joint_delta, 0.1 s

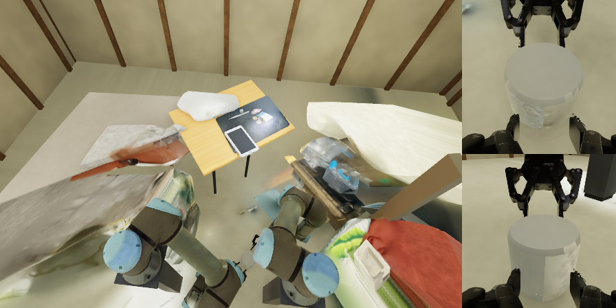R joints 66 36 51 -116 -77 8, 241 -194 69, -69 56 -46, 63 77 1, 55. L joints -27 44 65 -210 -49 106, 137 -111 74, 53 -43 -73, -63 -77 0, 55. Camera -139 -29 1760, 56 4 -83, 11 -99 3

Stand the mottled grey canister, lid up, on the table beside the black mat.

R504511494494503502501 L516513470506497519501
